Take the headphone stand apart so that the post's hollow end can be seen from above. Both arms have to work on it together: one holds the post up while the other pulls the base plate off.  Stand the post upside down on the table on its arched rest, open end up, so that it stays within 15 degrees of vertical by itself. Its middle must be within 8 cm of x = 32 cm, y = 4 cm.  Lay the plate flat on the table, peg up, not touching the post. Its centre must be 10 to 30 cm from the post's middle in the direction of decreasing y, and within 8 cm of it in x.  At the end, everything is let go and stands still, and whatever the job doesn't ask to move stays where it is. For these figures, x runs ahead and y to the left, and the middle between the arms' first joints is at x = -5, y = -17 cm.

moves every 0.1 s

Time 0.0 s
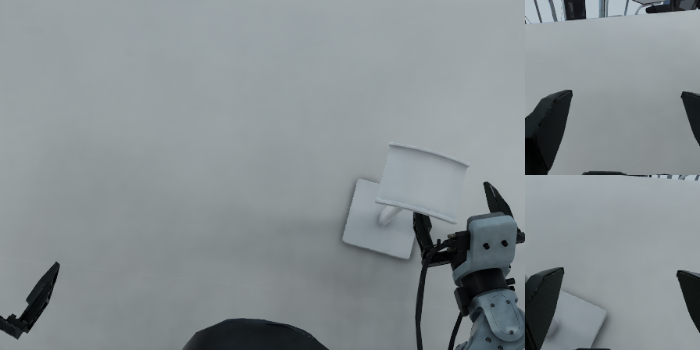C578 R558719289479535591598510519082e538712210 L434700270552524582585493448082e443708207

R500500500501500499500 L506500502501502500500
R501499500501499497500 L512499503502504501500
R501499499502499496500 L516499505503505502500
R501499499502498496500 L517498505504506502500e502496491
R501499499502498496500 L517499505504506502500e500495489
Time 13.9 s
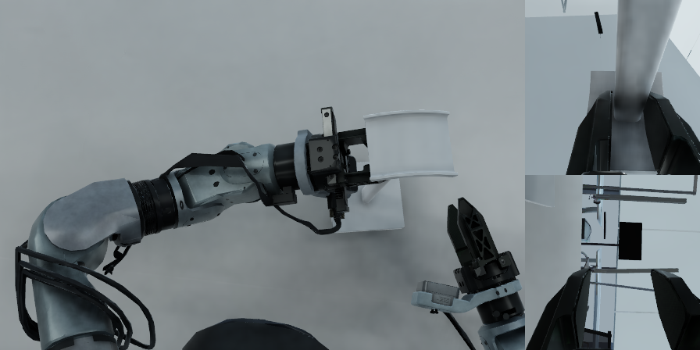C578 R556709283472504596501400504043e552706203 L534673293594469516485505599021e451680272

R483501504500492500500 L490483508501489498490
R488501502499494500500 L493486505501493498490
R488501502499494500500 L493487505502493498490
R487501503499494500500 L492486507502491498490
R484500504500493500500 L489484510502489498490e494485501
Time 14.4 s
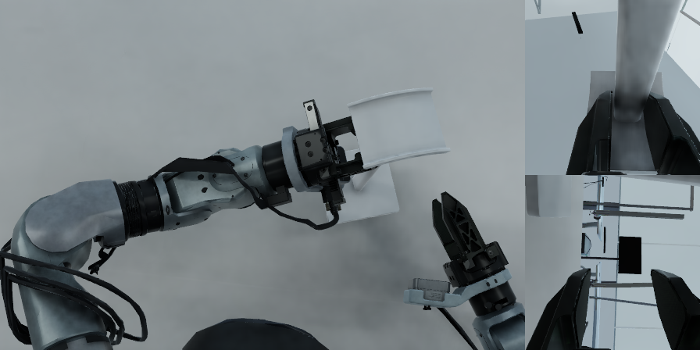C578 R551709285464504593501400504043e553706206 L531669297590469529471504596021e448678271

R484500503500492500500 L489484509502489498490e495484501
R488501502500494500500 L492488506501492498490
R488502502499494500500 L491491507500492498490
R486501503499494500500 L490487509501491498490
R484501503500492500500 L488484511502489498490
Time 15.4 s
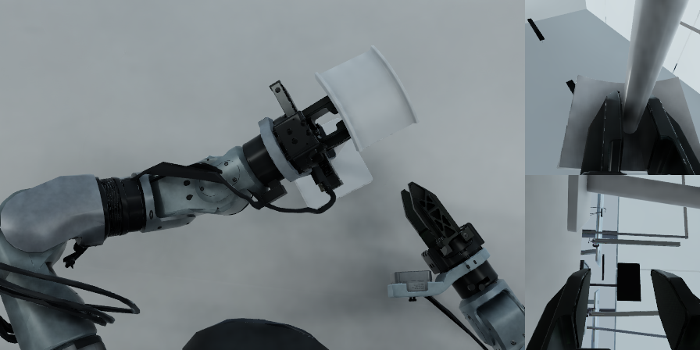C578 R542709288449504586500400504043e555706211 L524662304580469552446502584011e445669271

R489500502500494500500 L490491509500492498490
R489501502500495500500 L492489507501493498490
R490501502499495500500 L493489506501493498490
R491500502500496500500 L494491505501494499490
R492500501500496500500 L495490504502495499490
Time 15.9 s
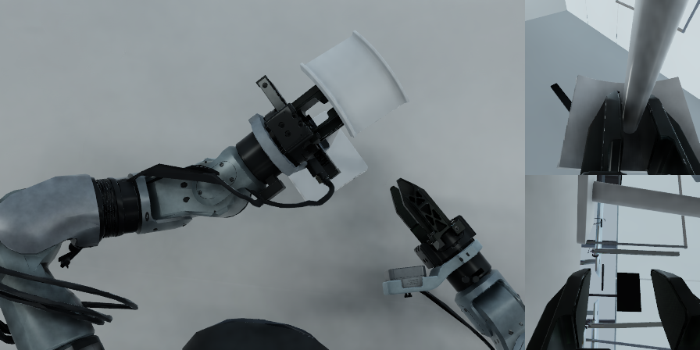C578 R539708289444503583500400504043e556706213 L521661307574469561437504578011e444667271

R492500501500496500500 L494490504502496499490
R492500501500496500500 L495490504502496499490e501490500
R493500501500497499500 L495490503502496499490e501489500
R493501501500497499500 L495492503501496498490
R493500502500497499500 L494495504500496498490
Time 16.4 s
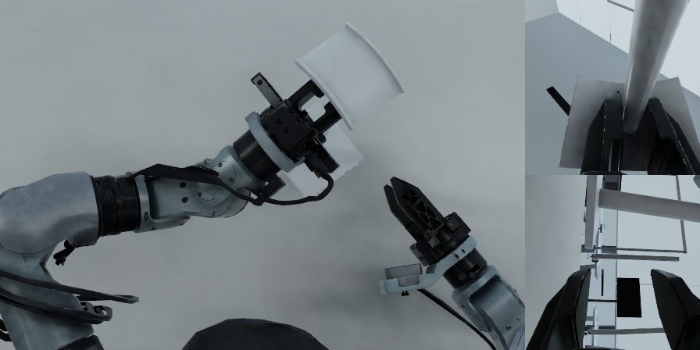C578 R537708290441503581500400504043e556706215 L520659309570469564433502574011e444665271

R493500502500496499500 L494492505501496498490
R493500501500497500500 L494490504502496498490
R493501501500497500500 L495491504502496498490
R493500501500497500500 L495491504502496498490
R492500502500496500500 L495491504502496499490e501491500
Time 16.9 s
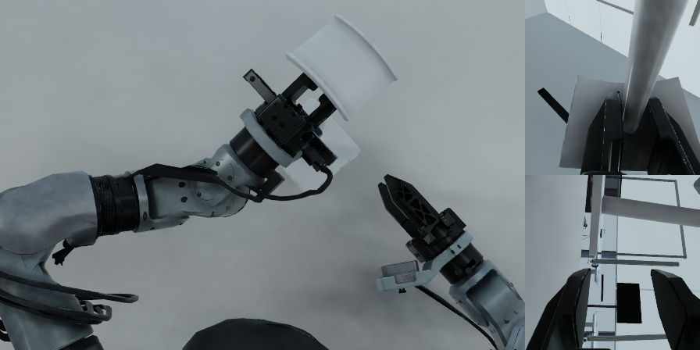C578 R535708290439503579500400504043e556706216 L518658311566469568429502570011e444664271

R493500501500496500500 L495490503502497499490e502490500
R493500501500497500500 L495492503501497498490
R495500500 L496496503500498498490
R496500501 L497494502
R496499501 L498493500
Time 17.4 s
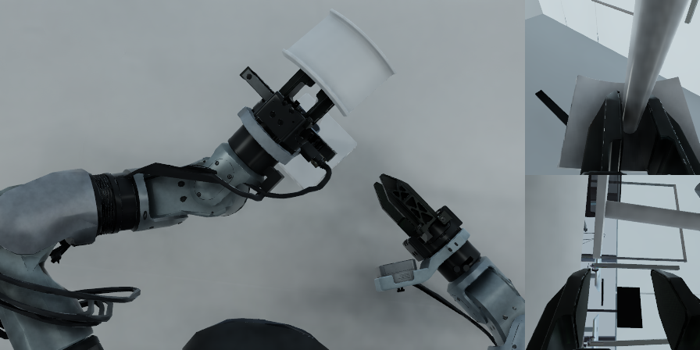C578 R534709291437503578500400505043e556706217 L517657311565469570427502568011e445662271

R497499501 L499493500
R497500501 L498493500
R497500501 L499494500
R497500500 L499495500
L499497500
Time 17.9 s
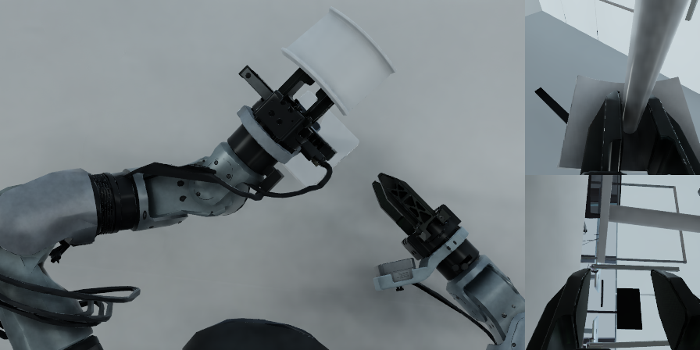C578 R534709291437504577500400505043e556706218 L517656311564468570427502568011e445661271

hold
hold
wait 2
R495501502
R490503505
R486505506
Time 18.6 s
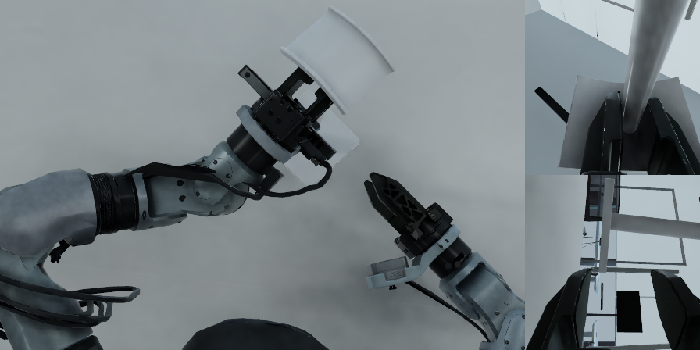C578 R531709291436503576501400504043e555706218 L517656311564467570427502568011e445661271

R486506507
R486505507500500498500
R487505507
R487504507499500499494
R487504508499500499494 Le503494501
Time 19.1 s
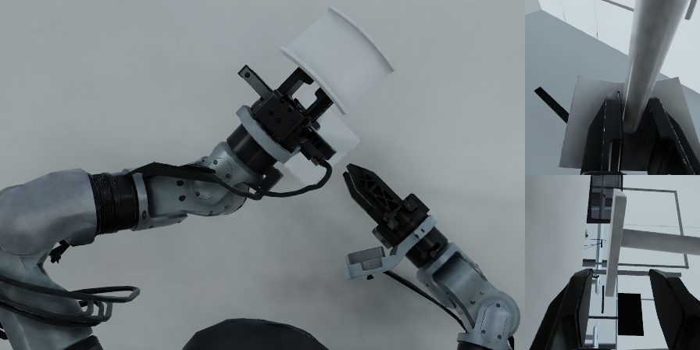C578 R525710295435504576500400505039e551708220 L517656311564467569427502568011e445661271

R487503509 Le504493501
R487504510
R489505508 L500503501
R489505508
R489504510
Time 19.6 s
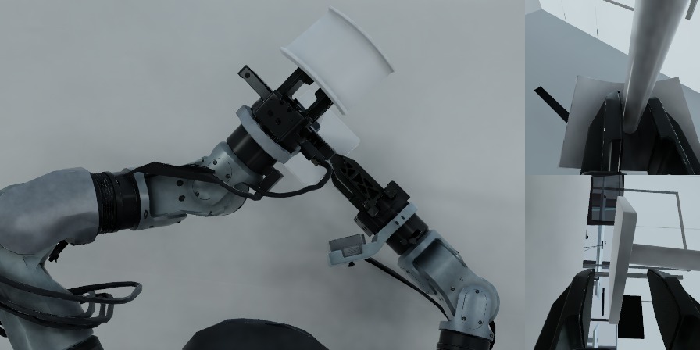C578 R519711298435504576499400505037e549709224 L517656311564467569427502568011e445660271

R488502511
R491502508500500500493
R494503505500500500493
R497502503500500500466
R498500502500500500469
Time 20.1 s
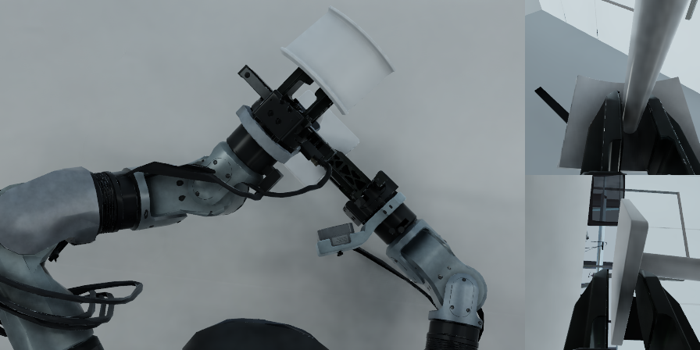C578 R517712301435504576499400505012e547709226 L517656311564467569427502568011e445660271

R499500501500500500484
R498500500500500500492
R498500500500500500493
R498500500500499500493
R499505499498499498493 L501496500
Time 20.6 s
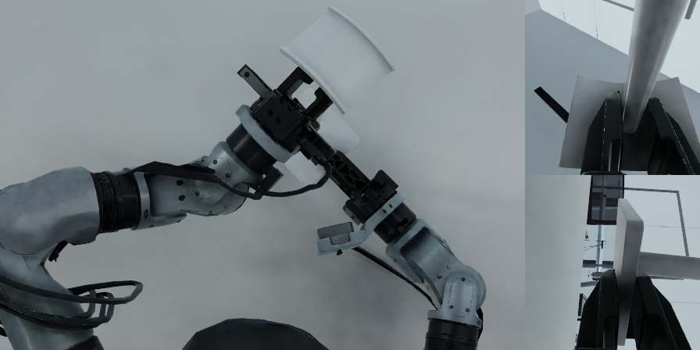C578 R517712301436504576499400505008e547709226 L517656311564467570427502568011e445659271

R500509499497499497493 L501492500
R502515499495500495493 L501488499
R503520499494500493493 L500484499501500498490
R504521498493501493493 L499483498502500497490
R504524498492501492493 L499480497503501496490e501490498
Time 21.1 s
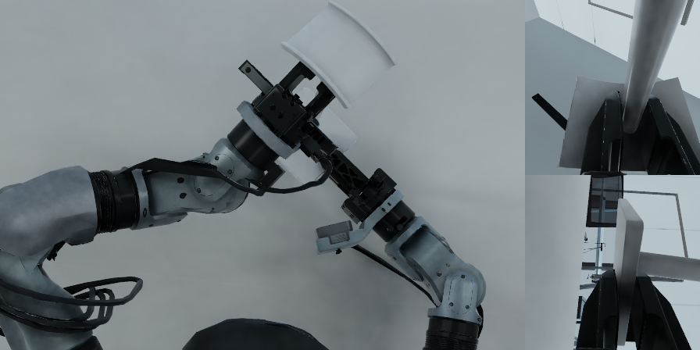C578 R516711302435504575499400504008e547708227 L517655312564471572426502567011e445657271

R505527497491501491493 L499476497504501496490e501488497
R505531497490501490493 L499474497504501495490
R506535495489501489493 L498474496504501494490
R506537495488501489493 L499473495504502494490
R507539494487501488493 L499471494505502494490
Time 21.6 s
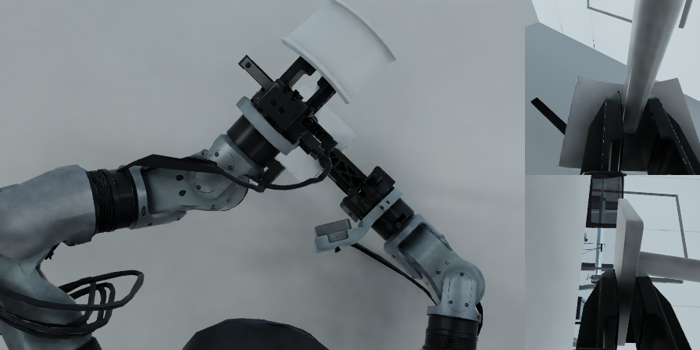C578 R516711302434504575499400504008e547708227 L517654313563474573425501566011e445655270

R507540494487502488493 L499469494506502493490
R508541494487502487493 L500468493506502493490
R509541494487502487493 L499466493507502492490
R509542494486502487493 L499464493507502492490
R510543494486502487493 L499464492507503491490
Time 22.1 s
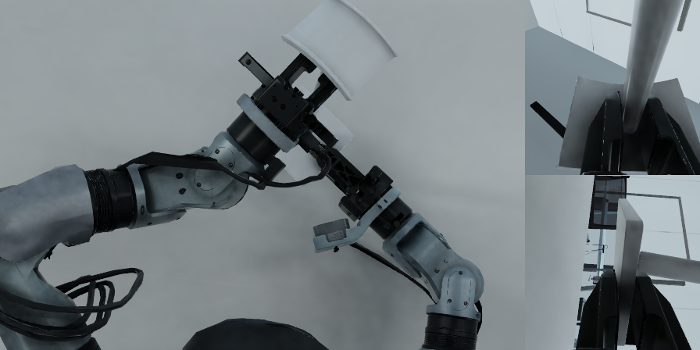C578 R515712302434506575497400505008e547708228 L517654314563476573424501566011e445654270

R510544493486502486493 L499463492507503491490
R511546493485502486493 L499462491508503491490
R511547493485503486493 L500460491508503491490
R512548493485503486493 L499459491508503490490
R508523494493502495493 L500476495505501496490
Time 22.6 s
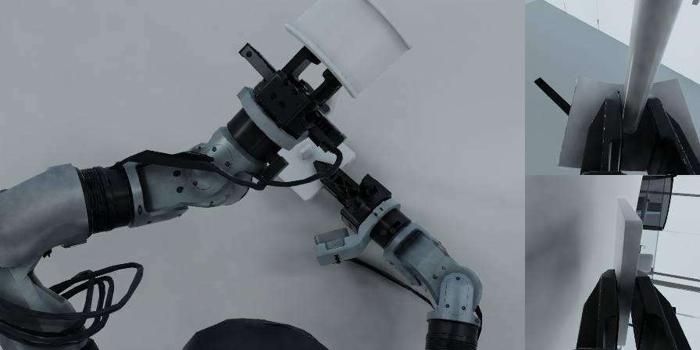C578 R517726300437528573483404522008e548708226 L517641311563463568428503569011e445651269

R502502501500500499493 L498500503
R502504501499500498493 L498497502
R503503501 L498498502
R503501501 L499499502
R502500501
